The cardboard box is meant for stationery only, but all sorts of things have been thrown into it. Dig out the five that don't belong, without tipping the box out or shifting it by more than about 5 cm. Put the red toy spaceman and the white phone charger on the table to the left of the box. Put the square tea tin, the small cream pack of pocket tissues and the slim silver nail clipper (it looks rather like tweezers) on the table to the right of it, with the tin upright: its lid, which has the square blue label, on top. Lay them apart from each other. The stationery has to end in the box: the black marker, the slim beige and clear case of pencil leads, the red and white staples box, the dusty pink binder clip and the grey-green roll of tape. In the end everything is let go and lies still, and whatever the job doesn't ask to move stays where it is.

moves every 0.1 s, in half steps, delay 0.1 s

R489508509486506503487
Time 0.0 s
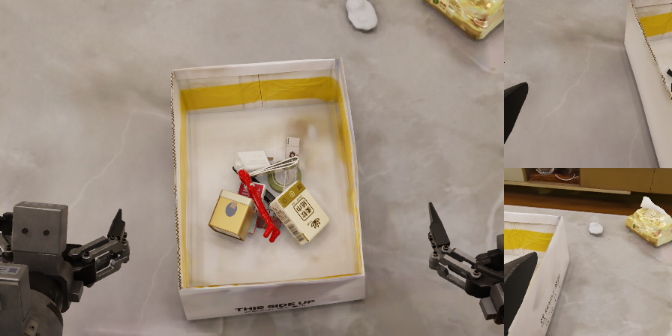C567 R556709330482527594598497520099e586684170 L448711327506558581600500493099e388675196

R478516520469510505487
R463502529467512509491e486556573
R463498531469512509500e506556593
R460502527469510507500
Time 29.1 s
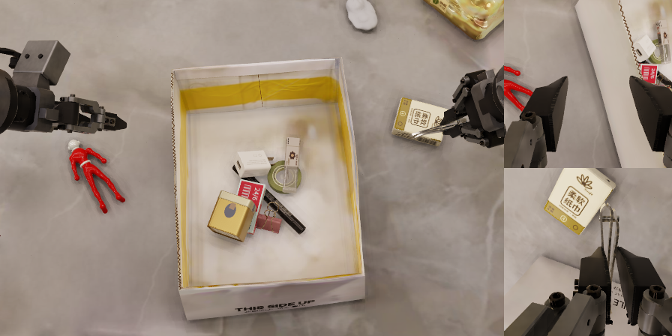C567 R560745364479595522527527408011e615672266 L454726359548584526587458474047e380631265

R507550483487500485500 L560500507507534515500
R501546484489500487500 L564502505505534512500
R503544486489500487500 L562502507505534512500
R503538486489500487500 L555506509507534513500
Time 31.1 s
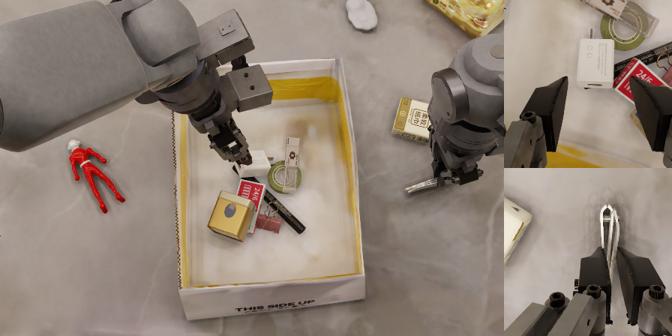C567 R562767355502600502531501405011e605670278 L494751360531595502539489408047e429623303

L502514502502506502500
R500502500 L502514502
L502508502
L500504502
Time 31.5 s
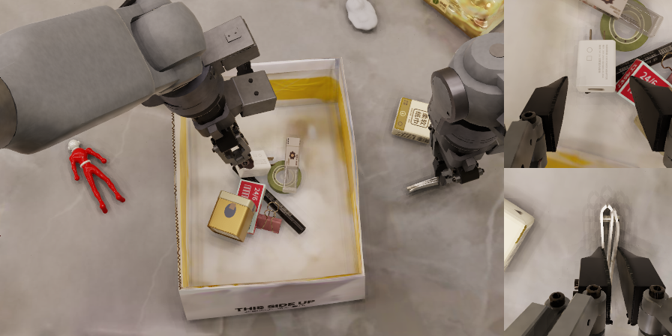C567 R563767355503600502531501405011e605670278 L495754360530595501536490407047e430625304

hold
hold
hold
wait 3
R500500500498500500520 L506514501
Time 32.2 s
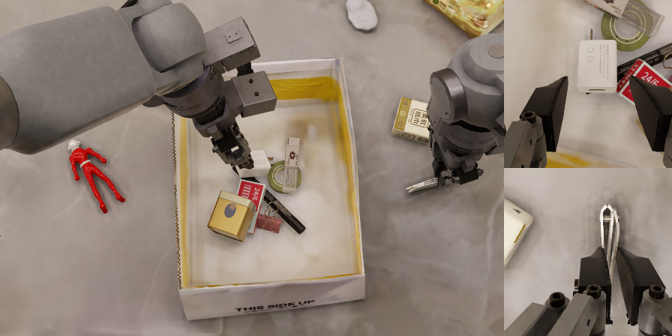C567 R563767355503600502531501405011e605670278 L495754361530595501536490407047e431626304

R500500500498500500520 L512530499498496502500
R498476500500500500515 L512534497
R498458498 L508524501
R498450504 L503516506
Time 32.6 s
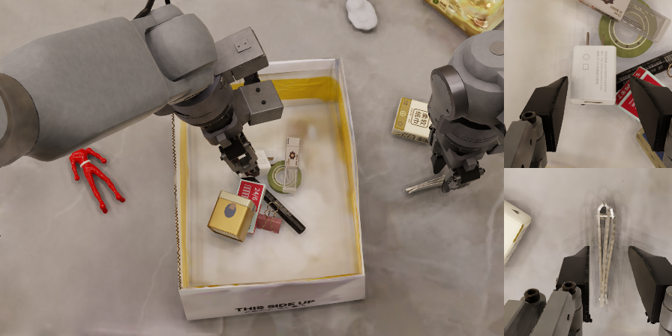C567 R563765355503600501530500405029e606669278 L497759360529596501537489408047e434629304

R498464504 L504510504
R498472502 L504508500
R500476500 L504506500
R500476502 L504506500e494514498
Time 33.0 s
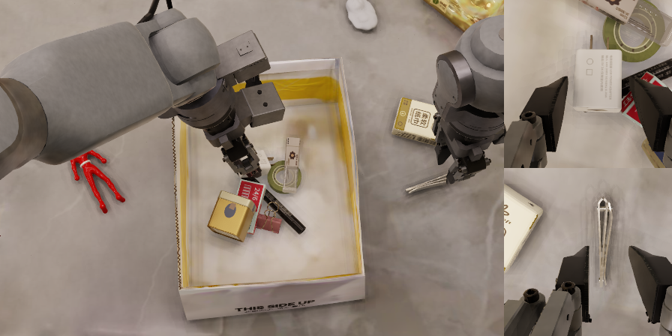C567 R563758355503600501531500405029e608667279 L497761360529596501538489408047e435632304

R500480502 L502506502e492514497
R500482502 L502504500
R500482500e509482507 L500504502
R500482500e509480507 L500504502
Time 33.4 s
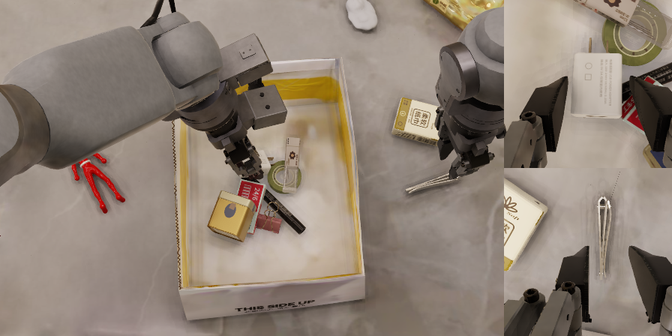C567 R562754355503600501530500405029e609665279 L498763360529596501537490408047e435634304

R504486502 L502504500
R500494500
hold
hold
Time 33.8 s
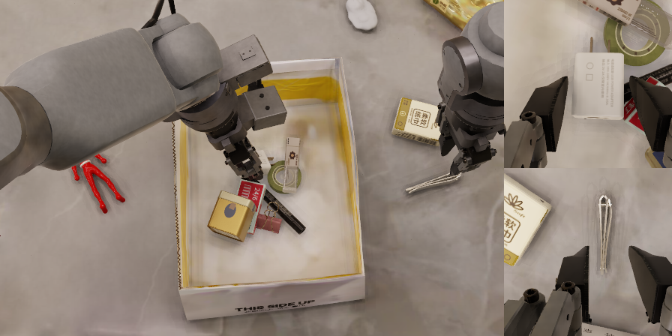C567 R563753355503600502531501405029e610663280 L498764360529596501538490408047e435634304

hold
L502498502500500498494
L500498500500500498494
L498500500500500500487
L498500500500500500487
L500500500500500500487
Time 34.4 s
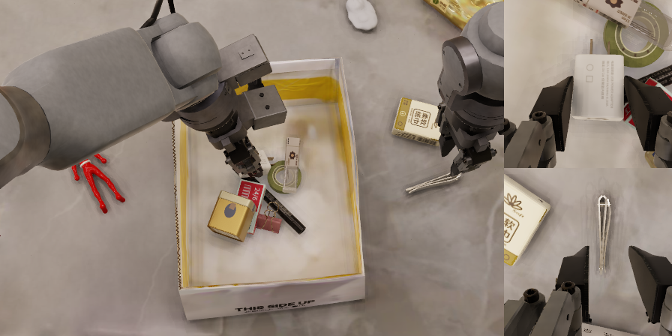C567 R563752355503600502531500405029e610663280 L498763361529596501537489408034e435634304

L500500500500500500487
L500500500500500500494
L500500500500500500494
L496484500500500500494
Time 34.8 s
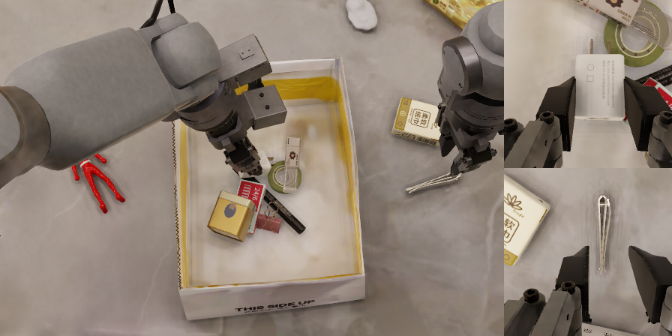C567 R563752355503600501531500405029e610663280 L498763361529596501537489408033e434634304

L492466499500500500504
L488434503
L486412503
L486396501
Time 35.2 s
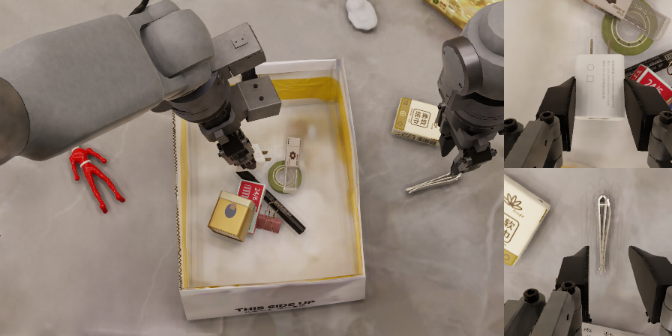C567 R563752355503600501531500405029e610663280 L495752361529596501538490408033e430626303

L486396497
L486396495
L484396497
L492438497
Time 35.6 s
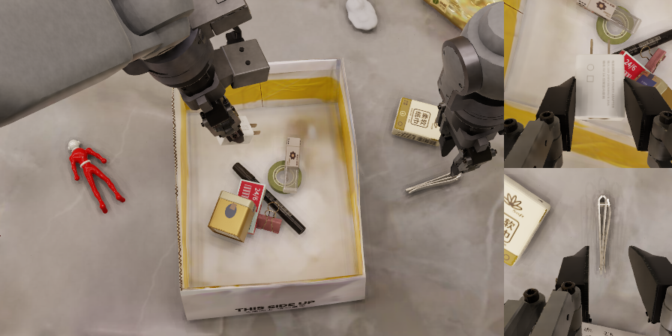C567 R563752355503600501531500405029e610663280 L491734361529596501538490408033e424614301

L500480498
L503504492
hold
hold
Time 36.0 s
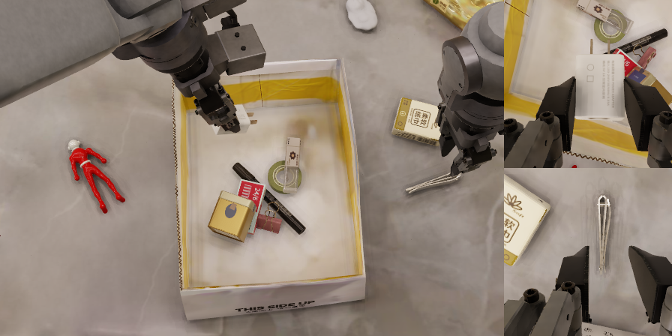C567 R563752355503600501531500405029e611663279 L491728361529596501537490408033e421609299

hold
R496470500505492506540 L479486484504500496500
R490440499513486511540 L458472468507500493500
R488424503517484513529 L449462462507500491500
R472434496515482513510 L454476454505502490500e440460455
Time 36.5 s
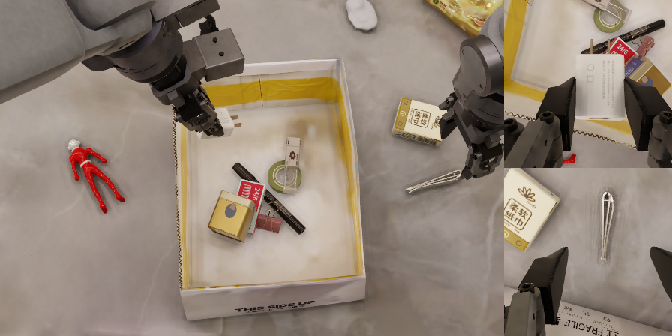C567 R562745355498600507536507407063e615660277 L485725357532594504538491408033e413606295

R464442495513480511500 L450488452505502490500e444466455
R458446493513480509500 L442496451505500492500
R472462496509488507500 L463496467504500496500
R462470495509486507500 L469498465504502494500
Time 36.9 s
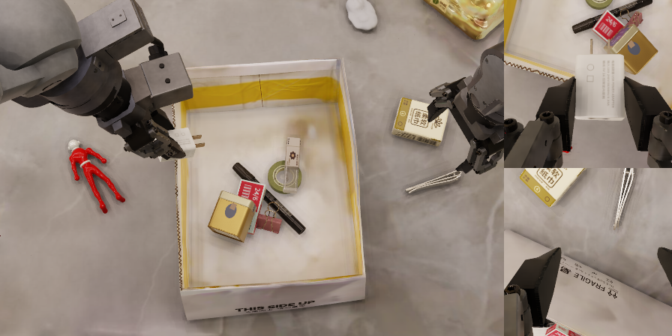C567 R556733354490598515546518413069e621658273 L474723349538592508538492408033e400601285

R447472492511482507500 L459494462505502492500
R433468488511480509500 L438502455505498492500
R457480490507488507500e494514496 L468498469504500494500
R453490492506488504500e488520501 L468500469502502494500
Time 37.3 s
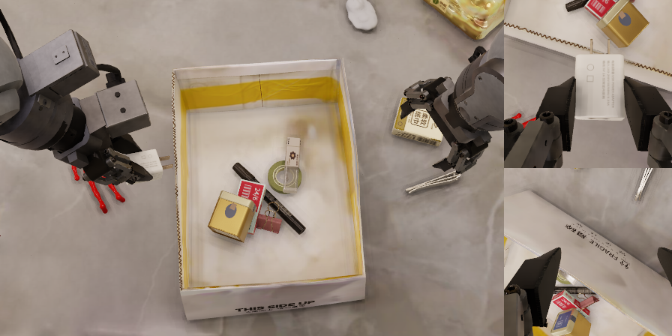C567 R546727353483596520554526420069e621658272 L464723342542590511537494407033e390601275

R435496487506484504500 L459498466505502492500
R419492485506482504500 L439506457504498494500
R451498490504488502500 L468502469
R449500490502490502500 L474510474504502494500
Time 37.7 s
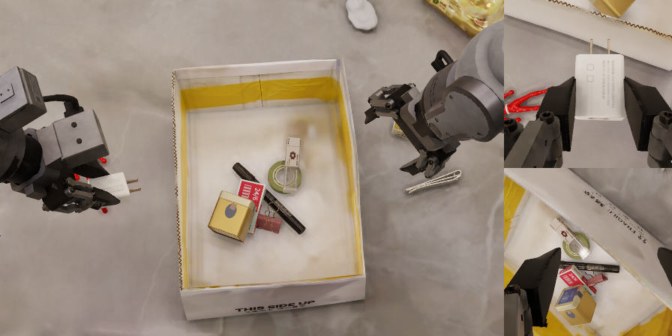C567 R534726350478595522561531427069e617661274 L454724334545588513537495407033e381603264

R439500491502488502500 L464520471507502491500
R421500485502484502500 L449534460505498490500
R453500490502488500500 L472520476e475526462
R451502490498488500500 L481528482502500496500e484528477
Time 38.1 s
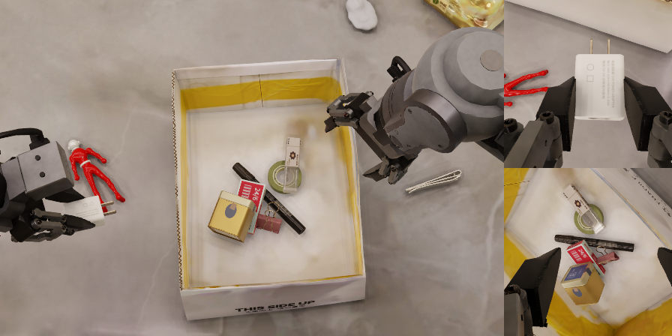C567 R523726348475595521566532432069e613663277 L448728329550585516536497407033e376606257

R441504489496486498500 L483540487505502492500
R425504488496482500500 L470556479505500492500
R454504494498488500500 L475536488
R456514494496488498500 L485540493502498496500
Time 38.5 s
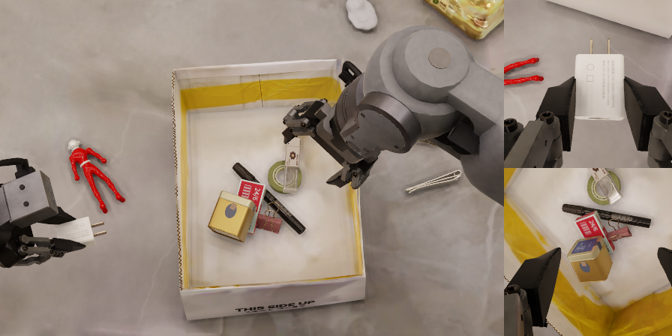C567 R511726345474595517573531439069e605664283 L444736325554582518535498406033e374612254

R445524489492482497500e453496534 L492550499504500494500
R429528486490478497500e441496539 L487568491502500496500
R447538492488478495500 L490570497504498496500
R456544492488478497500 L494566499504498496500e508546519
